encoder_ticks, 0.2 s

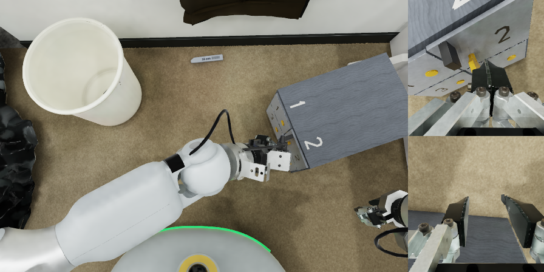R joints -9 18 -67 108 -85 48 -28, 273 -328 189, -1 0 -100, -42 91 0, 40. L joints 31 -72 41 -78 5 18 26, 407 -151 158, 23 -64 -73, -94 4 -33, 0. Camera 306 1 860, 19 8 -98, 3 -100 -7
1942,2252,1285,3281,1078,2592,1727,40,2401,1231,2512,1163,2106,2257,2339,0

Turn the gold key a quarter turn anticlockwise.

1942,2252,1285,3281,1078,2592,1727,39,2398,1221,2514,1186,2110,2245,2335,0
